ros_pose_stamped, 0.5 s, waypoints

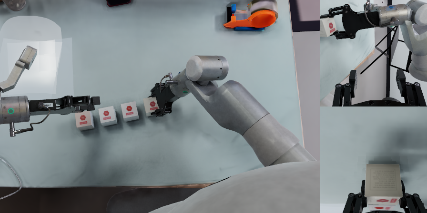R 407 8 40, 1 49 -87, -100 -1 -1, 39. L 385 161 228, -1 -93 -38, -11 -37 92, 54. Camera 137 48 985, 27 -6 -96, -21 -98 0
right_pose: {position: {x: 0.4065, y: 0.0082, z: 0.0401}, orientation: {x: -0.686, y: 0.681, z: 0.177, w: 0.183}}
right_gripper: {position: 0.0387}
left_pose: {position: {x: 0.3850, y: 0.1613, z: 0.2278}, orientation: {x: 0.828, y: -0.049, z: 0.027, w: 0.558}}
left_gripper: {position: 0.0540}

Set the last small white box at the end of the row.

right_pose: {position: {x: 0.4049, y: 0.0079, z: 0.0381}, orientation: {x: -0.686, y: 0.681, z: 0.178, w: 0.181}}
right_gripper: {position: 0.0000}
left_pose: {position: {x: 0.3851, y: 0.1613, z: 0.2278}, orientation: {x: 0.828, y: -0.049, z: 0.027, w: 0.558}}
left_gripper: {position: 0.0542}
